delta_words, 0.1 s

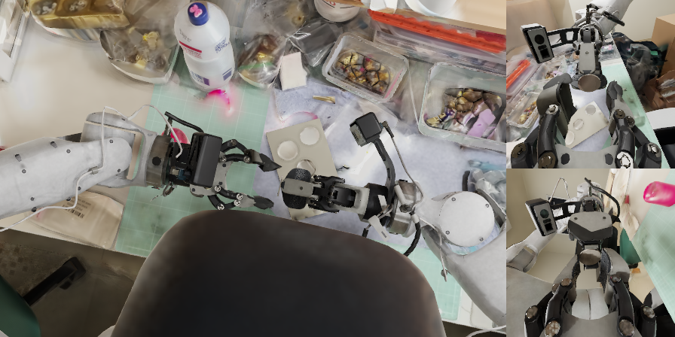R 50 894 156, -98 0 21, 3 98 17, 27. L 25 895 158, 98 0 -20, -20 17 -96, 42. Camera 1100, 0 98 20, 100 0 0

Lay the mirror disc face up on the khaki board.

R right 0 tipaway 0 close 15 L right 5 up 1 near 1 tipaway 0 close 1
